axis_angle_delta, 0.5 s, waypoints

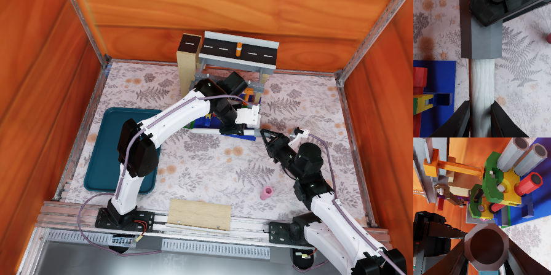R 288 -155 198, 78 58 -21, -1 -32 -95, 28. L 302 -80 182, -4 -53 -85, -99 11 -3, 19. Camera -135 19 940, 47 2 -88, 8 -100 2

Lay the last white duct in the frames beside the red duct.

right position: 0.0 0.0 0.2; rotation: -0.32 -0.94 0.10 0.2; gripper: 0.0
left position: 0.8 -0.3 1.7; rotation: -0.79 -0.61 0.09 4.8; gripper: 4.3
